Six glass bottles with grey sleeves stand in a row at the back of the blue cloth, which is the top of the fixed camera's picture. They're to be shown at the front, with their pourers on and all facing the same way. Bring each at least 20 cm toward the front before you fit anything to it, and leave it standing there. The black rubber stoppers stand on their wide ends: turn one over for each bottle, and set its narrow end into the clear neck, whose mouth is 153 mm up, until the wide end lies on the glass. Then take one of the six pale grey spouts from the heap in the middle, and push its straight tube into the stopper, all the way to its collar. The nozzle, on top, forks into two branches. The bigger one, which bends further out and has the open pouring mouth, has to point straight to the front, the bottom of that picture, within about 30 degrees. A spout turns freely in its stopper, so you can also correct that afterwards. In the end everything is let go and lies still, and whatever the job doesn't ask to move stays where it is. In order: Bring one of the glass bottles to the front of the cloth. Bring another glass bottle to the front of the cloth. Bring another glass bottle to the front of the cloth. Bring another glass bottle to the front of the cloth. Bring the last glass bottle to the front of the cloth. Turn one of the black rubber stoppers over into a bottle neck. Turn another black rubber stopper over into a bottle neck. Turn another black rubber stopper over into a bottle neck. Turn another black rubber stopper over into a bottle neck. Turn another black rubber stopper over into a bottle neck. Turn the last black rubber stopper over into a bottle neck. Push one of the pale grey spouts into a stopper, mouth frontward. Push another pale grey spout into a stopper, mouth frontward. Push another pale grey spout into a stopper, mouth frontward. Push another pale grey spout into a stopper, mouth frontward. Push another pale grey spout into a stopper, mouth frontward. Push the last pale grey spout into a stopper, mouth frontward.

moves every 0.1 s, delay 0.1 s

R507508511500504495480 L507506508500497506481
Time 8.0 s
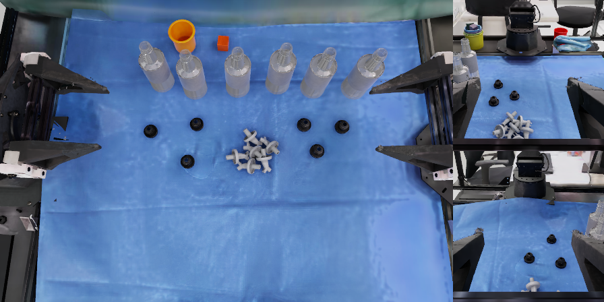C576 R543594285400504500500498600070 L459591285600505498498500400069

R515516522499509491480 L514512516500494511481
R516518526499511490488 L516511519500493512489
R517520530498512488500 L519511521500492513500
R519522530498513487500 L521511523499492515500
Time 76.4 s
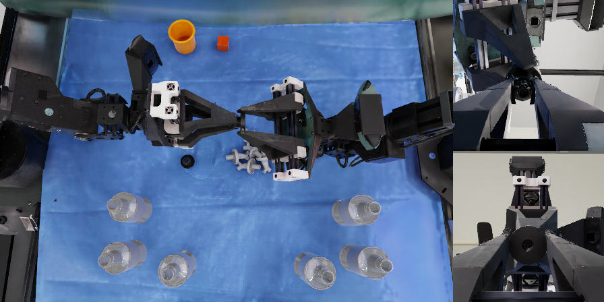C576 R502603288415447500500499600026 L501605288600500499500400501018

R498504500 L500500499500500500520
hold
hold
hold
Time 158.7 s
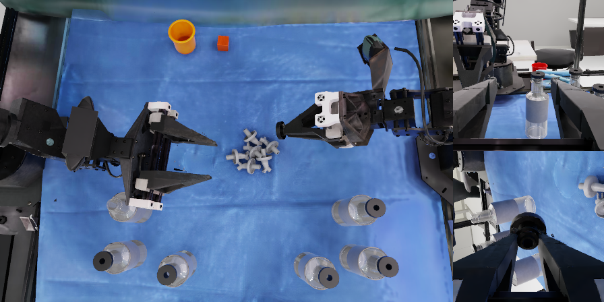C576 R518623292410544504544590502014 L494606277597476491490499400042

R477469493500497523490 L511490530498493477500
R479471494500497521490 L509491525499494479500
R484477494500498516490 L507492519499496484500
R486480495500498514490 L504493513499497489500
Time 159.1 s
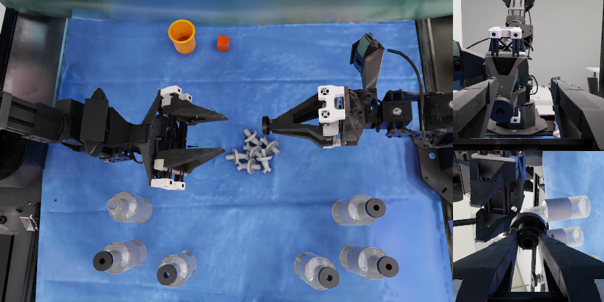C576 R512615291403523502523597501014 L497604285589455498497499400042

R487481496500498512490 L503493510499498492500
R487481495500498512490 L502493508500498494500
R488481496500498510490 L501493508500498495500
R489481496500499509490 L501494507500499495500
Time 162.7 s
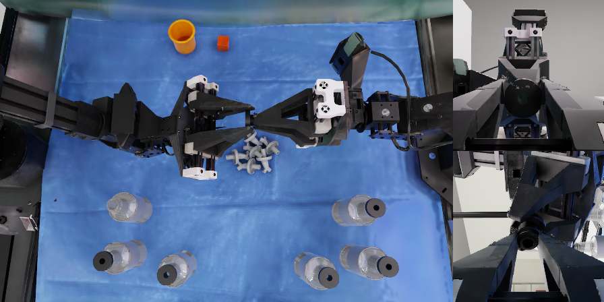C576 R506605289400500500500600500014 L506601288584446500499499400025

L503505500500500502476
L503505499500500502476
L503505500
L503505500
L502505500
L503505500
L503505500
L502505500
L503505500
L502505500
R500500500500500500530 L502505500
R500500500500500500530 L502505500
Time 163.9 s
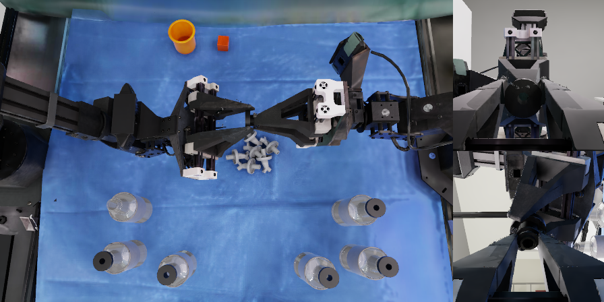C576 R506605289400501500501600500019 L506602288584446500500499400025

R500500500500500500524 L502504500
R500500501500500500506
hold
hold
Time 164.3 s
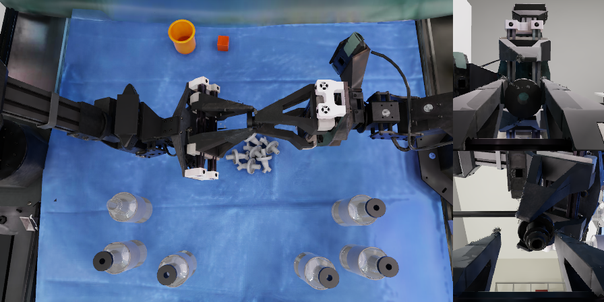C576 R506605289400500499500600501042 L507603288585448500500499400025

hold
R502500500
R504500500
R515501500501500499500 L492499499
R526501499503500499500 L485499499500500501490
R531503498510500497500 L476500497500501507490
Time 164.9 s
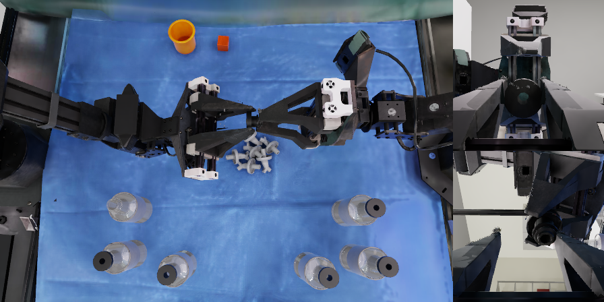C576 R510603289400499499499600502042 L505603288585448500500499400025

R532501496516500495500 L471498494500501511490
R529502495519500494500 L472499490501501516490
R526502494520499493500 L474501487501502520490
R523502493521498493500 L474503486502503522490
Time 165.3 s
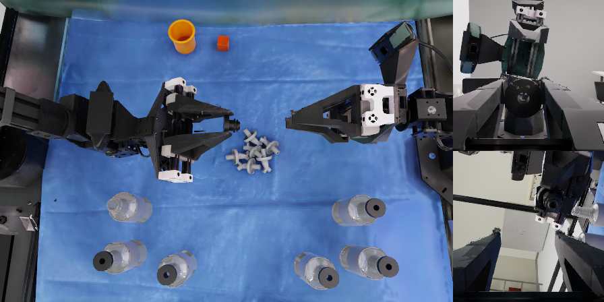C576 R519599287400501499501597524042 L497603286593463499498499400025

R523503493522498493500 L473505486502503522490
R523503492522498494500 L472507485502503522490
R523504492521498494500 L472509484503504522490
R523504493521497494500 L471510485503504521490
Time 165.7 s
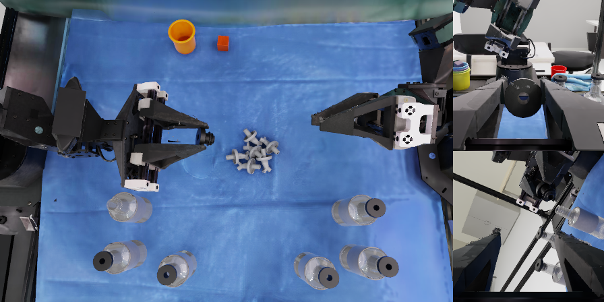C576 R527595285400504498503586551042 L488604281599488495495500400025

R522504493521497494500 L471510486503504520490
R521503494522497494500 L472511485503505520490
R521504493521496494500 L473511485503506520490
R521505493521496494500 L473513485503506520490
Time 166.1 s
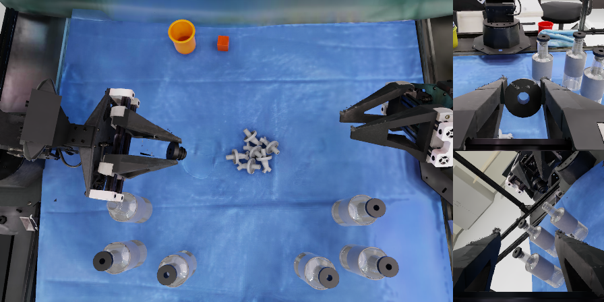C576 R535591283400507496502569572042 L479606276599511489489501401025

R521505493522496495500 L473512485503506520490
R520505492522496495500 L473512484504507521490
R520504492522495495500 L475509484504507521490
R519504493522495496500 L476508485504507521490
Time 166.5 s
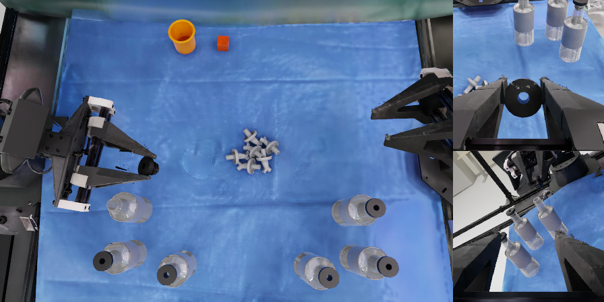C576 R543588281401509494499547588042 L469610271592536483482501402025

R518503493522495496500 L477507485504507520490
R518502493521495496500 L478506486505507520490
R518501493521494496500 L479507487505507521490
R518497493520494497500 L480506488506507521490
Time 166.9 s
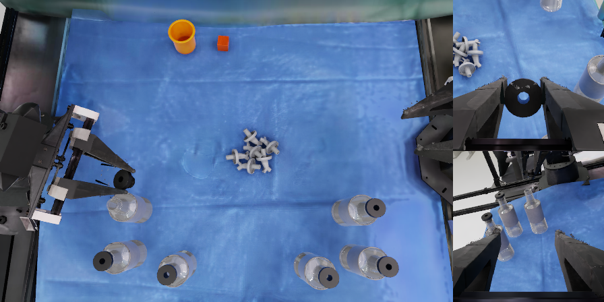C576 R551586278401512491494519598042 L461613266579558479474500403025

R517497493519493497500 L481507489506507521490
R513498494514494498500 L483507489507507521490
R508500495509496497500 L484508489507507520490
R502502497503498497500 L490505492505505514490
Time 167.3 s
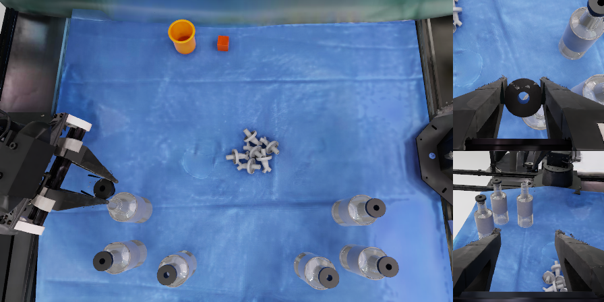C576 R557584277402513488487498599042 L454615263561577478467499406025

R498503498501499497500 L494507493503503510490
R496505498 L497508495502503507490
R496505499499500497500 L497509495502503507490
R496505499 L498507495502502506490
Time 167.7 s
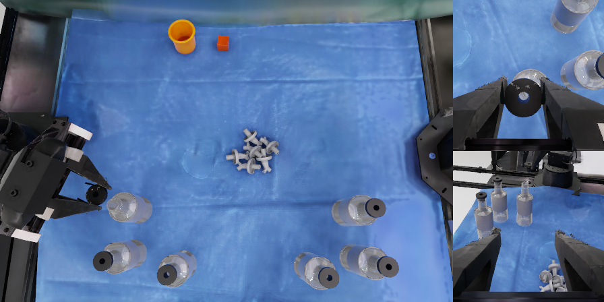C576 R558583276402513487487497599042 L451618262552583479464499407025

R496505499 L500507496502501504490
R496505498 L501508496
R497504499 L501509497
R498502499 L501508497
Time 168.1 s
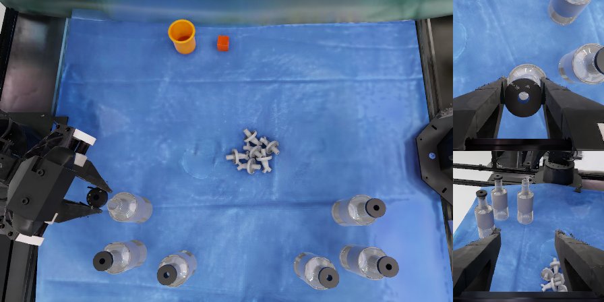C576 R557584276402515487486498599042 L451620261550584479463499407025

L500507498
L499507499
L499506499
L499506499
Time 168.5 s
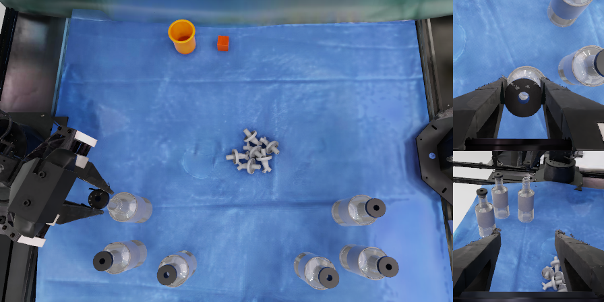C576 R557584276402515487487498599042 L452620260550584479463499407025

L499505499
L499505499
L500503500
hold
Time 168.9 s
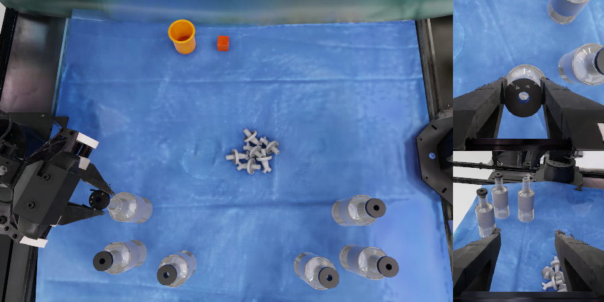C576 R557584276402515487487498599042 L451621260549585480463499407025

hold
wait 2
L501503500
L501506499
L501508498
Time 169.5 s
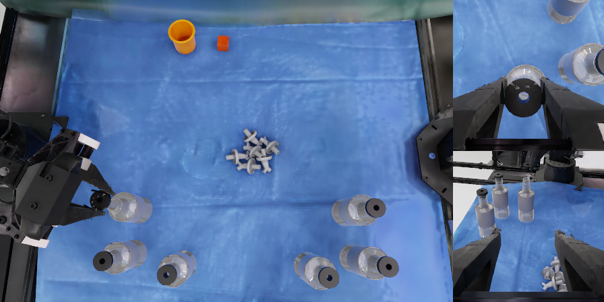C576 R557584276402515487487498599042 L452622260549585480463499407025

L501508498
L501508498
L501507498
L501508498
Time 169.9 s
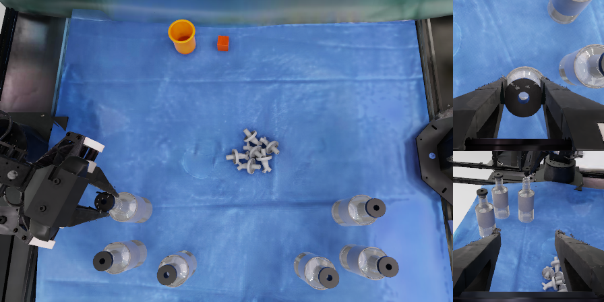C576 R557584276402515487487498599042 L452625260549585480463499407025

L500508498
L499508499
L499508500
L500509500
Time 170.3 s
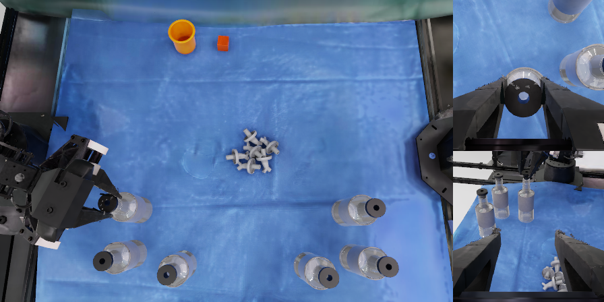C576 R557584276402515487487498599042 L452628260549585480463499407025

L500509500
L500509500
L499509500
L499509500
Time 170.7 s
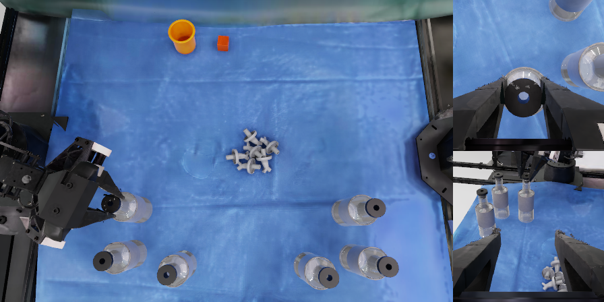C576 R557584276402515487487498599042 L452631260549585480463499407025

L499506500
L500503500
L499502500
L498502500
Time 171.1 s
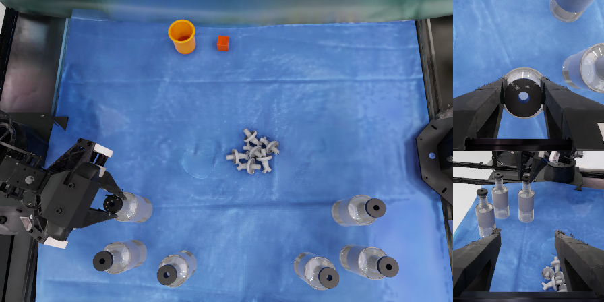C576 R557584276402515487487498599042 L453631259550584480463499407025

L498502500
L498502500
L498502500
L498502500
L500500500
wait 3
L501498500500500499519
L501496500500500499519
L501496500500500499515
L501494500
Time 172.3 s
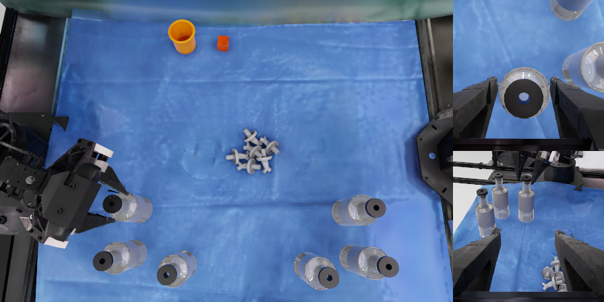C576 R557584276402515487487498599042 L452632260549585480463499407042

L502484502499498500500
L503473504499497501500
L513471509499493504500
L523476515500488508500
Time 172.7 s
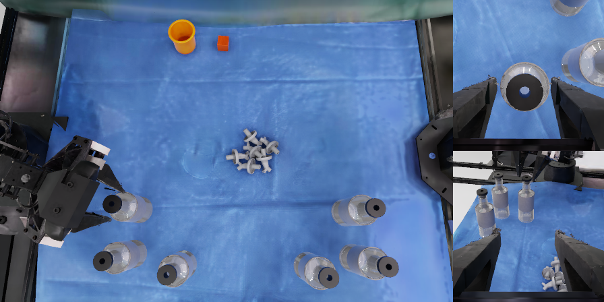C576 R557584276402515487487498599042 L452627261546587481465498406042

L532486520500485512500
L537493521499485514500
L527495514498489509500
L527498514498490508500
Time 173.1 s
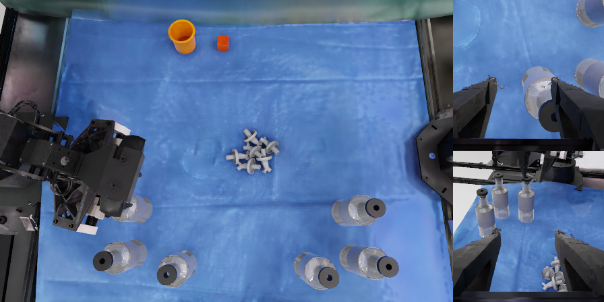C576 R557584276402515487487498599042 L462626268533594488482494402042

L531500515498490510500
L527499515498491508500
L528501516498490509500
L531505517497490511500
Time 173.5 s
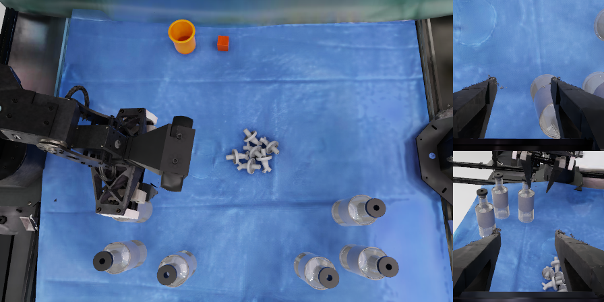C576 R557584276402515487487498599042 L470629272521597490493491401042

L528504516497491509500
L528506517497491509500
L531508516496491509500
L531508517496492509500
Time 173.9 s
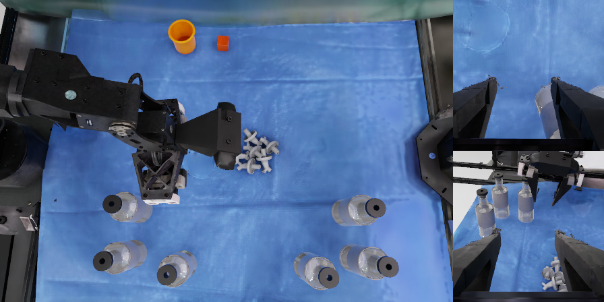C576 R557584276402515487487498599042 L479635277507599488504487401042

L531510518496492509500
L531512518496492509500
L532514518495492509500
L523505513496494504500
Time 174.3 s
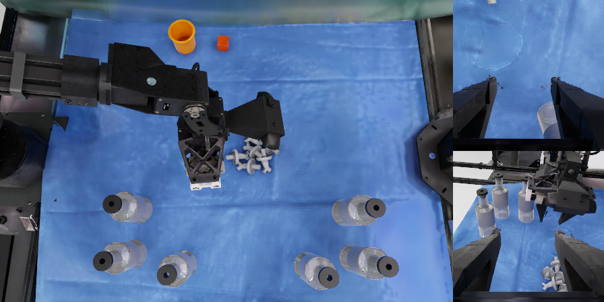C576 R557584276402515487487498599042 L488643283493598483514484402042

L521505512497495503500
L522505511497496503500
L522506512497496503500
L518503512497496502500
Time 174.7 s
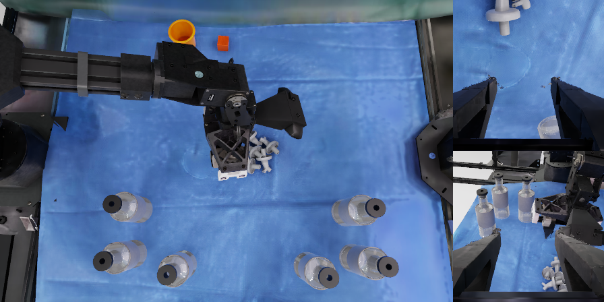C576 R557584276402515487487498599042 L494650286486597479519482404042

L516499511498496501500
L513495508499497499500
L511493507499497499500
L510492506499498498500
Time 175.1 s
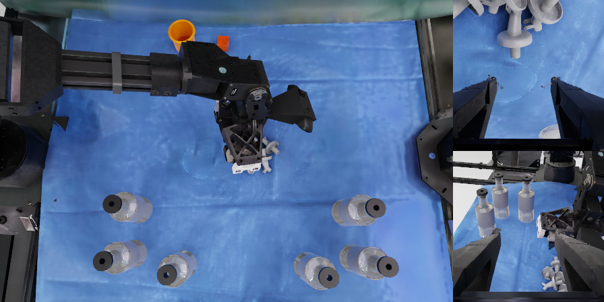C576 R557584276402515487487498599042 L498653288483596476522481405042

L510493506499498498500
L510492506499498498500
L510492506499498499500
L510492507499497498500
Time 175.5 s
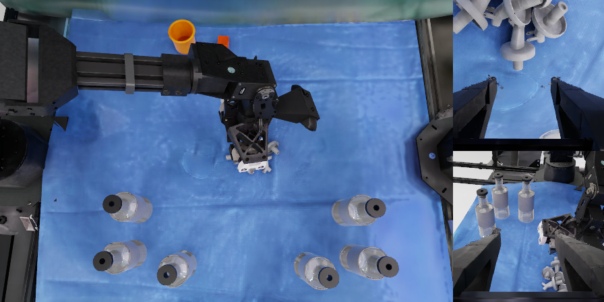C576 R557584276402515487487498599042 L499656289481595475524480405042

L508490506499498498500
L507488505500498497500
L506486504500498497500
L505485503500499497500
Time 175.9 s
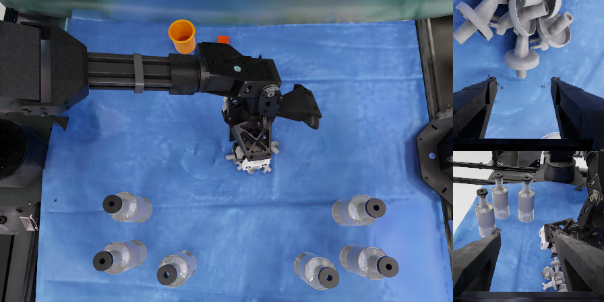C576 R557584276402515487487498599042 L500657290480595474525480405042

L505486503500499497500
L505485503500499496500
L505487503500499496500
L504488502500499497500
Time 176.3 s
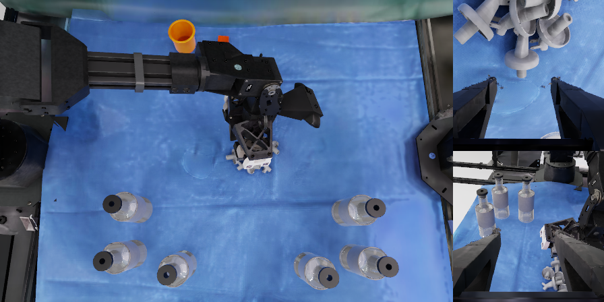C576 R557584276402515487487498599042 L501656290481595474525479406042

L502490501
L501493500
L500496500
L500498499
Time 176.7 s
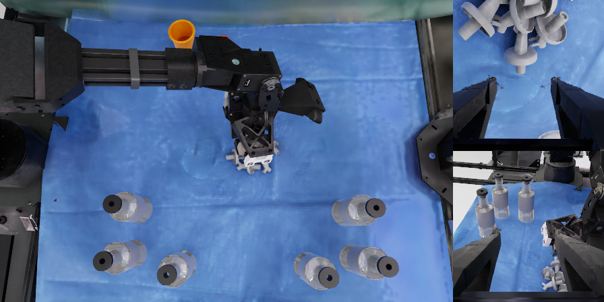C576 R557584276402515487487498599042 L501653291483595474525479406042

hold
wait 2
L499511499498500500500
L498519498496500500500
L496524498495500500500
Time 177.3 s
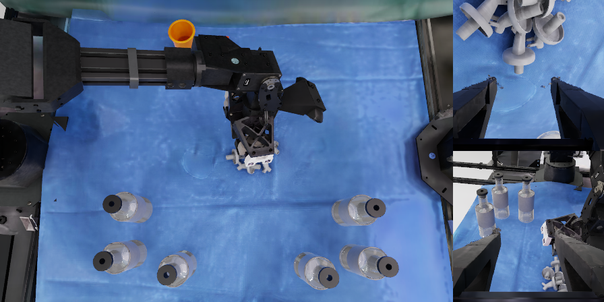C576 R557584276402515487487498599042 L502654290485595472525477406042

L494526498496501502500
L493526497498501503500
L493525495499501503500
L493524495499501503500
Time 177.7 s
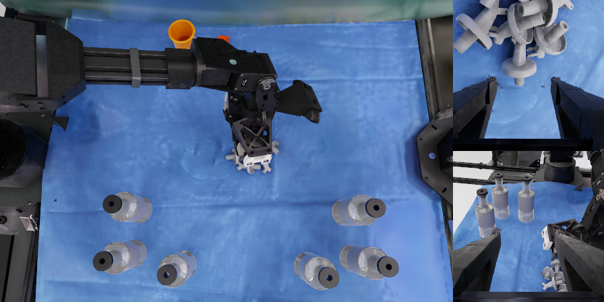C576 R557584276402515487487498599042 L502658290487594470526474407042

L493522494499501503500
L493520495499501503500
L493519494499502503500
L493520494499502503500
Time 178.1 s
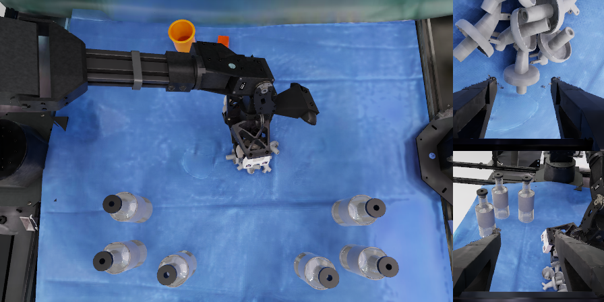C576 R557584276402515487487498599042 L502661290487594470526474407042

L493520494499502504500
L493518494499502504500
L493516494499502503500
L494513495499502503500
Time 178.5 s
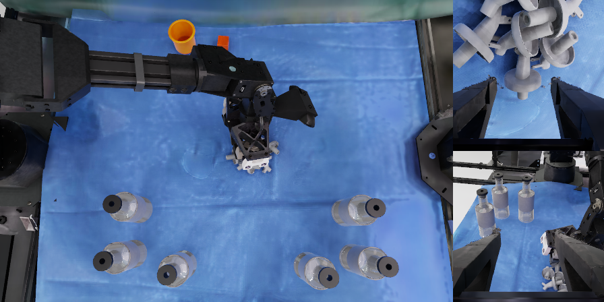C576 R557584276402515487487498599042 L501662290487594469526473407042

L494513495499502503500
L495512496499502503500
L494512496499502503500
L495510496500501503500
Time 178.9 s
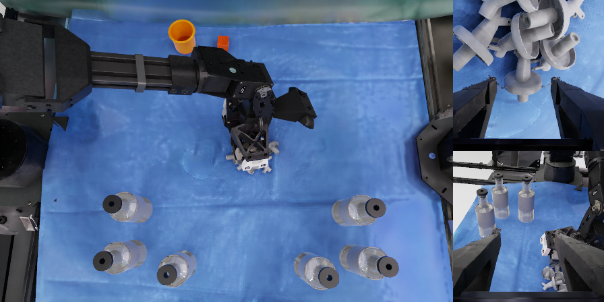C576 R557584276402515487487498599042 L501664289485594469526473407042

L497506497
L498503499
L499502501
hold
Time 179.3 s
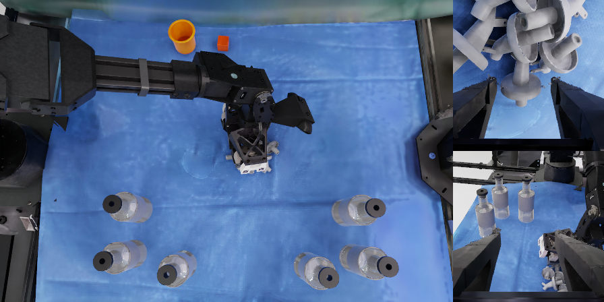C576 R557584276402515487487498599042 L500665288484594469525473407042

hold
hold
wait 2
L500500500500500500460
L500500500500500500460
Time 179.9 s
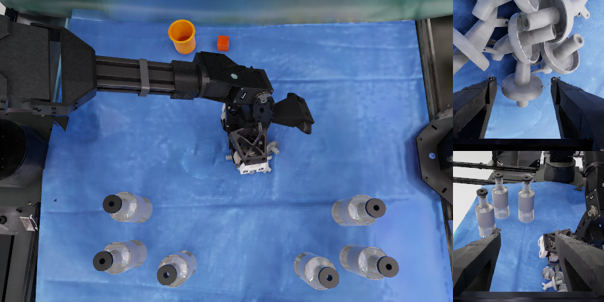C576 R557584276402515487487498599042 L500666288483594469525474407032

L500500500500500500469
L500500500500500500469
L500500500500500500469
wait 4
L499499501
L497498500
L493495501
L488492501
L488483501
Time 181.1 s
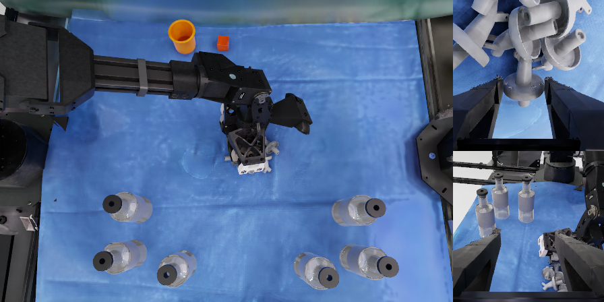C576 R557584276402515487487498599042 L497666288482593469526474407032

L491475502
L497461502
L500451503500499497490
L502454503500499497490
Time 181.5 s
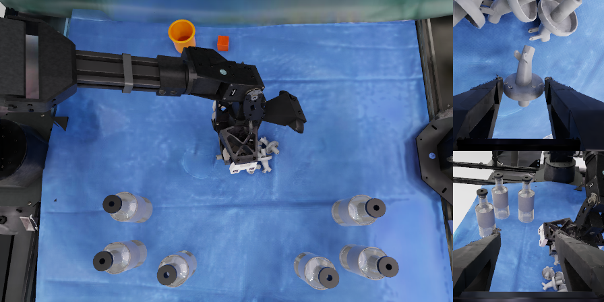C576 R557584276402515487487498599042 L494658287481593469526474407032

L504460503500499496490
L504473503500500497490
L504482503500500497490
L505487503500500497490
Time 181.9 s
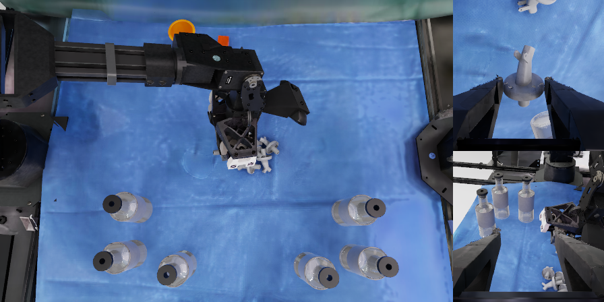C576 R557584276402515487487498599042 L494650288481593468526474407032

L505488503501499496490
L505489502501499496490
L505489503500499496490
L504492502
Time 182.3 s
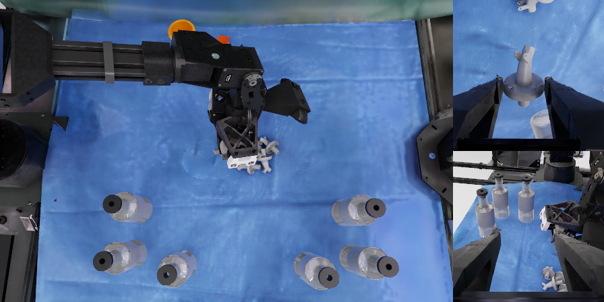C576 R557584276402515487487498599042 L494649288482593469526474407032

L503495501
L502497500
L501498499
hold
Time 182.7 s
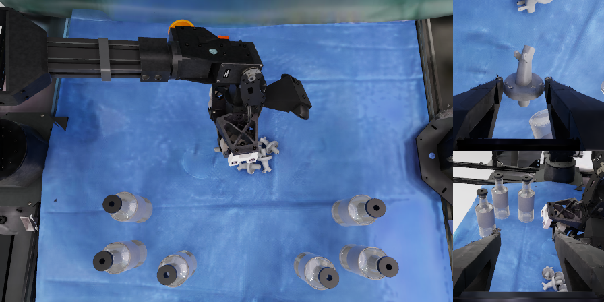C576 R557584276402515487487498599042 L495648288484594469526473407032

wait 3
L505497493495505496490
L510493487490509491490
L513492483486510488490
L514491483486509487490
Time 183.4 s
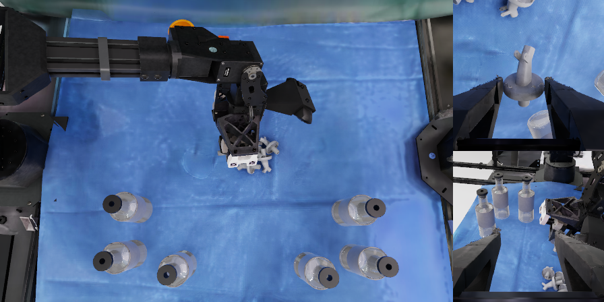C576 R557584276402515487487498599042 L498646284489591461514462408032

L514490483486508486490
L514489482486509486490
L513490481486509485490
L513491482486508485490
